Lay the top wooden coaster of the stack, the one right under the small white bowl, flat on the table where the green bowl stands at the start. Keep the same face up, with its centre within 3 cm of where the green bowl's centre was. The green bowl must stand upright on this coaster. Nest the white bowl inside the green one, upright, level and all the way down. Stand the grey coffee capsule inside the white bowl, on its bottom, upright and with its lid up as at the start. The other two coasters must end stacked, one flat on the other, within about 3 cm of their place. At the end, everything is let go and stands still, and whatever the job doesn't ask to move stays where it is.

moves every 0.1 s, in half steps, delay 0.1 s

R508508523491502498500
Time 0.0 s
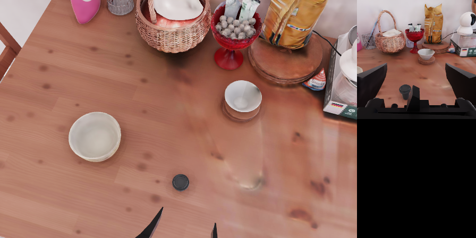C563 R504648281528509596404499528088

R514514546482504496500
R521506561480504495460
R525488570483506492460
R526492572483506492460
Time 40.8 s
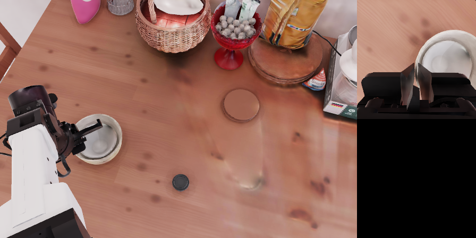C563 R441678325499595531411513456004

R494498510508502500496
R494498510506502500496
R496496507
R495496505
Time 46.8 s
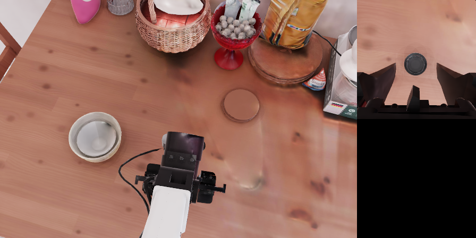C563 R502681306506595531401502513061

R499514502
R499516502
R499516504
R499516504
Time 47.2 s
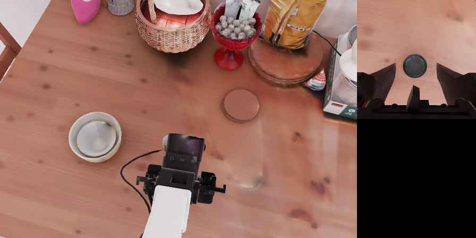C563 R502683306506595531401502513061

R499514504
R499508502501498502467
R498504501501498502466
R498502501500498500479
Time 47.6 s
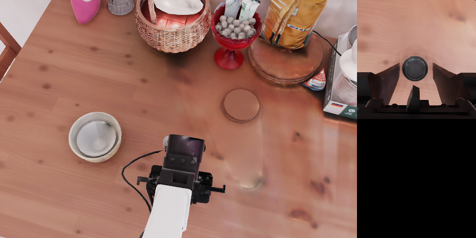C563 R502685307506595531401502513043

R500502500500498500492
R499502498500498500492
R498502499500498500492
hold
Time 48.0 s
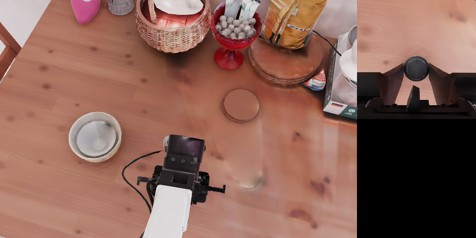C563 R502685307505595532401501513036

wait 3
R496468501
R492436502
R462422521500492500490
R436432532500482500490
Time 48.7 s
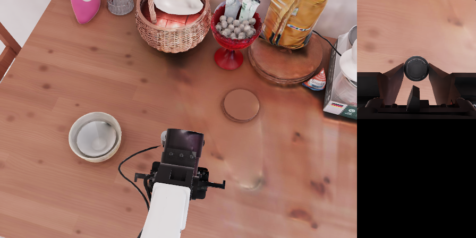C563 R500678308505595532401501510036

R427454530498482501490
R435470528498484501490
R437476529498486501490
R460482521500492500490
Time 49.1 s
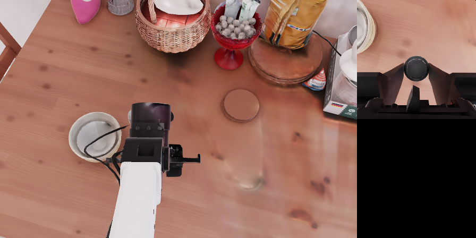C563 R486670314500595532400501497036

R460482521500492500490
R450478528499490498490
R437474534500486500490
R460482521500492500490
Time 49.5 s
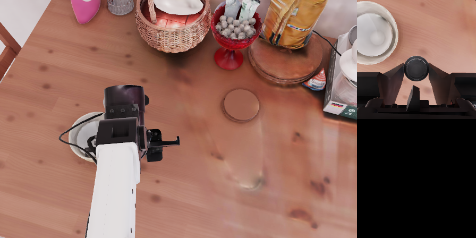C563 R476666320497595532401501488036

R462484519500490500490
R447480527500486500490
R435478534500482500490
R460486519499488498490
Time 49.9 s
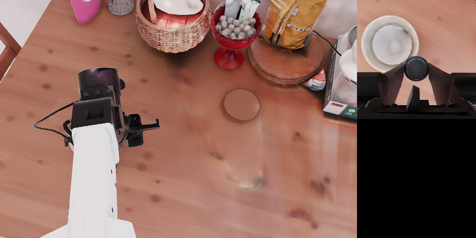C563 R467663325494595532402501479036

R461500517498486499490
R449510526500482500490
R449530526500486500490
R460544521
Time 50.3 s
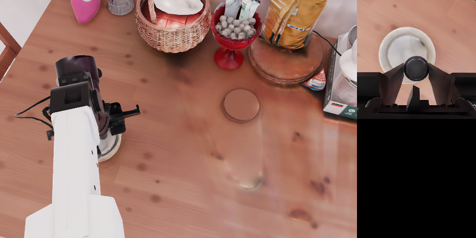C563 R458664329492595530405501470036

R478550516
R489546511
R496538509
R498520509
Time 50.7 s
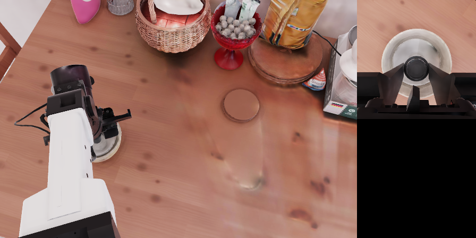C563 R454673331491595529406501467036

R498516507
R499516504
R499520504
R500516506
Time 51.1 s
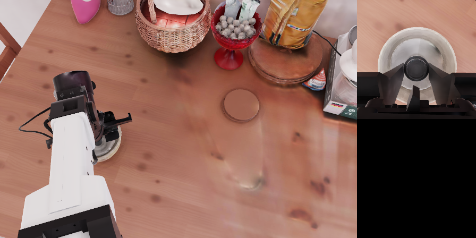C563 R453677331491595529406501467036

R502514506
R501514504
R501516504
R501512504
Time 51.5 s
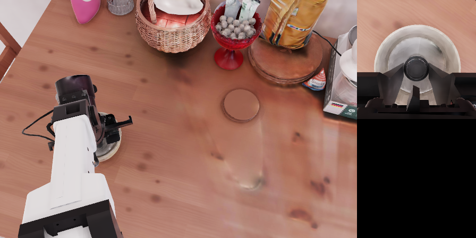C563 R453680331491595529406501467036

R501506504
R500500506
R501500504
R501500504
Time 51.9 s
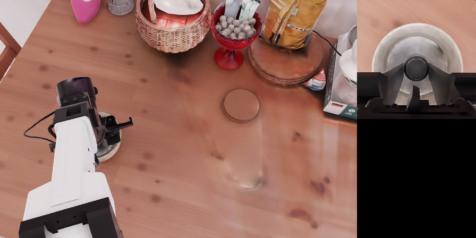C563 R453681331491595530406501467036

hold
hold
hold
R499500502500500500514
